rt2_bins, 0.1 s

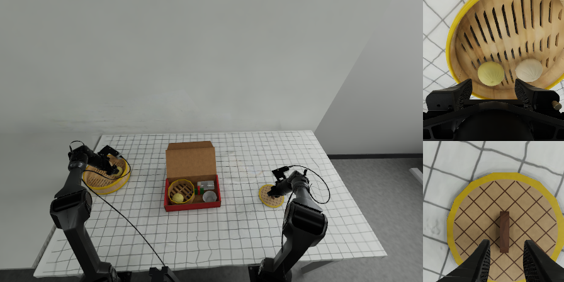R 342 -415 56, 26 10 -96, 33 -94 0, 27. L 492 425 91, 32 -13 -94, 56 82 8, 71. Camera -94 -61 910, 68 -4 -73, -4 -100 2

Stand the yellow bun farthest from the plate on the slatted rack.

0 128 128 128 128 128 128 182 130 127 123 127 133 128 72
